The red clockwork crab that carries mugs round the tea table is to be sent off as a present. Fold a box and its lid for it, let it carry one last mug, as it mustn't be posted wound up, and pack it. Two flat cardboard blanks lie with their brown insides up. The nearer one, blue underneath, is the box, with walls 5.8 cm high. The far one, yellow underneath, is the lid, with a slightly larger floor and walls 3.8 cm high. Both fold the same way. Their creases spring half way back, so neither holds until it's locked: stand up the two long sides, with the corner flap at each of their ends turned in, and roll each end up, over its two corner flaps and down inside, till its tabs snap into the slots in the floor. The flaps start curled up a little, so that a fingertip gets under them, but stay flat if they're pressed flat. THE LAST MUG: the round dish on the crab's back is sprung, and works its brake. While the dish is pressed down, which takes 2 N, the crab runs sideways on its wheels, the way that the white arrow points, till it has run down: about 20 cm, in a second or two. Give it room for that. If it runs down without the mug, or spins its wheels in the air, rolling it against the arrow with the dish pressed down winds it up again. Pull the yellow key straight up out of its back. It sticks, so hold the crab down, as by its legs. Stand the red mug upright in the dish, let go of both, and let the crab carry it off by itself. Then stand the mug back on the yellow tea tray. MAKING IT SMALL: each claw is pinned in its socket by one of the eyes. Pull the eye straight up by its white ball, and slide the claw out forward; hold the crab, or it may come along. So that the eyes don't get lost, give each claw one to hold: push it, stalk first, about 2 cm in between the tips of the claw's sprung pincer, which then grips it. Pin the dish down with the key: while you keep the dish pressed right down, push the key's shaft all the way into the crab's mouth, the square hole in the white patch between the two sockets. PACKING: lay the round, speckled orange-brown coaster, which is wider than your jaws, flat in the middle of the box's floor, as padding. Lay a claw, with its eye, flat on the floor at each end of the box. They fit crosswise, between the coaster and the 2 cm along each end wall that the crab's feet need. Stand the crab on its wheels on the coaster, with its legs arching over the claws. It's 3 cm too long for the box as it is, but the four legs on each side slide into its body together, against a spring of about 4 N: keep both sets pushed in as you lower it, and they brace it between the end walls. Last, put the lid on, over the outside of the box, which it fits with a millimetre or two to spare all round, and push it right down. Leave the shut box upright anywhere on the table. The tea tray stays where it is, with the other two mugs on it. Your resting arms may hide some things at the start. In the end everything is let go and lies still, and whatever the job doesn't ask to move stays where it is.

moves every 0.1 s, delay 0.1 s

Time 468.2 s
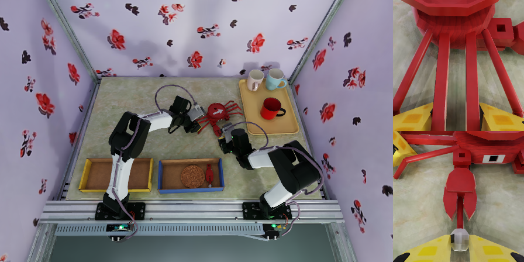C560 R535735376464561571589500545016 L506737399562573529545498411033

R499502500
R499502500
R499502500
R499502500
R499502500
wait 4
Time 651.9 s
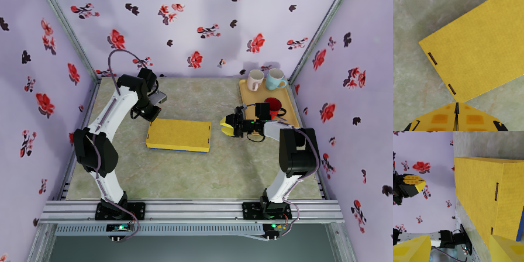C560 R533705377405527515527596496050 L458697378510599513583499444000

R523469481493508486506 L532507501
R525468483493510485506 L532507502500495501500
R521471486495509487500 L525505502501495501500
R522464486497509487505 L527506502501495502500
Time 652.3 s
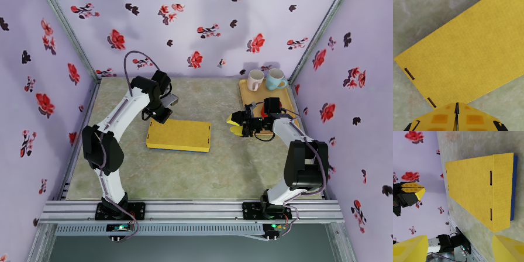C560 R540698373412541522540591487055 L471699378512599512581497442000

R524463485496510486505 L527507502501494502500
R521468487496509488500 L522506503501494502500
R514476488498505492500 L526508502501495503500
R505486488498502496500 L525507503501494503500
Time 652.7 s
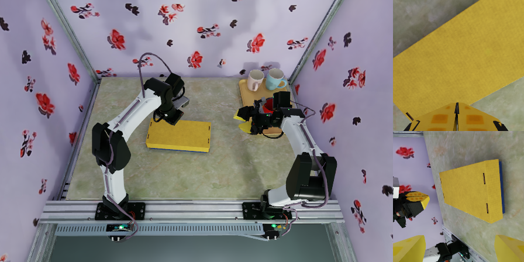C560 R545691372419551528548586482060 L479701377513599511581496442000

R502491490 L521506504502495503500
R501489492 L514512503501495503500
R501488493 L506516503501494504500
R500487494 L503518505502494504500
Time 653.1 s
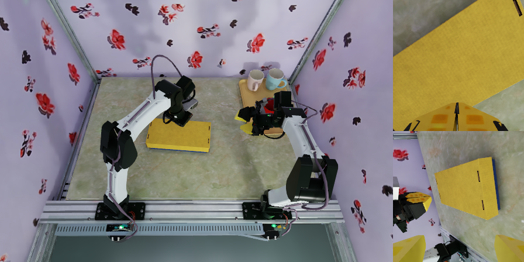C560 R546692371421554528550584478060 L488703377514598511582495442000

R500487494 L501517504502495504500
R500486494 L498519502501496505500
R500486494 L495521501500496505500
R500486494 L493522501500496506500
